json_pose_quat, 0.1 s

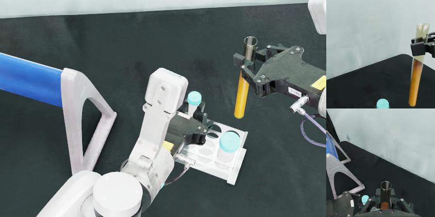R 491 -101 300, 69 63 -37, 66 -75 -5, 18. L 480 -29 179, 82 -44 -38, -46 -89 4, 15. Camera 104 26 849, 49 -1 -87, -2 -100 0
{"right": {"position": [0.491, -0.101, 0.300], "rotation": [0.218, -0.778, -0.278, -0.519], "gripper": 0.018}, "left": {"position": [0.480, -0.029, 0.179], "rotation": [0.148, 0.808, -0.187, 0.539], "gripper": 0.015}}

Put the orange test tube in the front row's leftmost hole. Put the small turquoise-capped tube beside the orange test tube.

{"right": {"rotation": [0.219, -0.778, -0.278, -0.518], "gripper": 0.000}, "left": {"position": [0.477, -0.027, 0.150], "rotation": [0.147, 0.809, -0.188, 0.537], "gripper": 0.000}}
